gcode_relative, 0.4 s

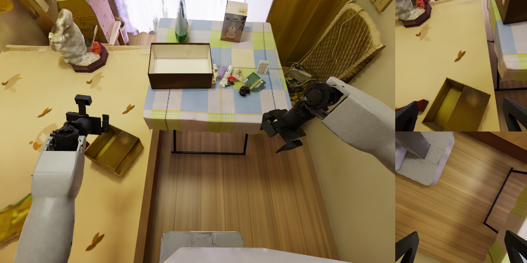R 446 -195 282, -14 31 -94, 91 42 1, 89. L 563 444 215, 78 8 -62, -1 -99 -15, 89. Base. Head 0 62. Camera 159 61 860, 47 -2 -88, 1 -100 2

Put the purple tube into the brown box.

T2 G91 G1 X0.0 Y0.0 Z0.0 A0.0 B0.0 C0.0 S88.5
M100 (base) 20.5 0.0 0.0
